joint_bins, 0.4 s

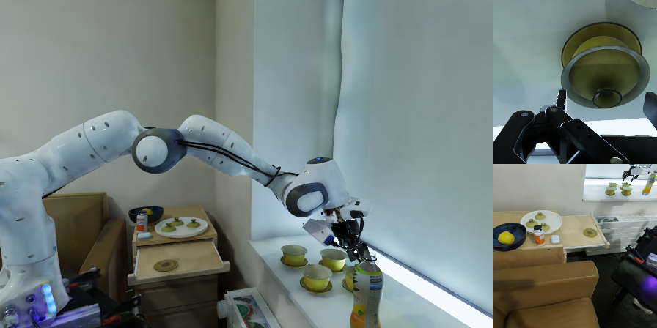R joints -43 63 -1 -59 2 146 -4, 632 -601 149, 29 -26 -92, 68 73 0, 73. Camera -204 -847 558, 77 62 -13, 62 -78 -1

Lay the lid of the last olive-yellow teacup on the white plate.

128 128 128 128 128 128 128 41
